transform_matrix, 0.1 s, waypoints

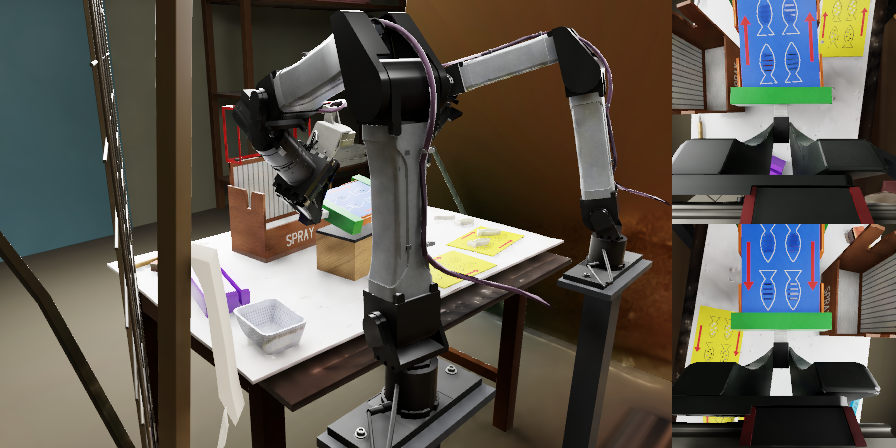R 367 -103 148, 8 74 -66, 97 9 21, 22. L 348 148 148, 16 -74 -66, -98 -3 -21, 22. Camera -345 777 427, 68 -67 -31, -71 -71 -1
right matrix: -0.216 0.974 0.075 0.367 0.662 0.089 0.744 -0.103 0.718 0.210 -0.664 0.148; gripper: 0.022
left matrix: -0.134 -0.978 0.160 0.348 -0.676 -0.028 -0.737 0.148 0.725 -0.207 -0.657 0.148; gripper: 0.022

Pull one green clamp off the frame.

right matrix: -0.095 0.995 -0.011 0.359 0.620 0.068 0.781 -0.098 0.779 0.067 -0.624 0.140; gripper: 0.008
left matrix: -0.016 -0.996 0.085 0.343 -0.614 -0.057 -0.787 0.144 0.789 -0.065 -0.611 0.140; gripper: 0.007
